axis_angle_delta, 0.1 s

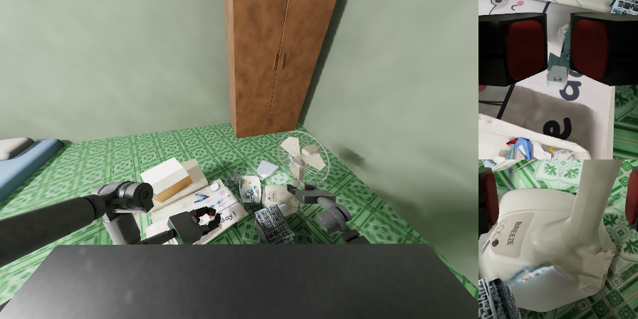R 693 -421 154, 73 -2 -68, -1 -100 2, 106. L 514 157 114, 56 -60 -56, -73 -69 1, 3. Base. Camera 134 -1 995, 71 1 -70, 0 -100 -1

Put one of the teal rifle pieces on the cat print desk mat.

right position: 0.0 0.0 0.0; rotation: -0.89 0.43 0.15 0.1
left position: 0.2 -1.8 0.1; rotation: -0.52 0.04 -0.85 0.8; gripper: 0.0
base: 0.0 0.0 0.0
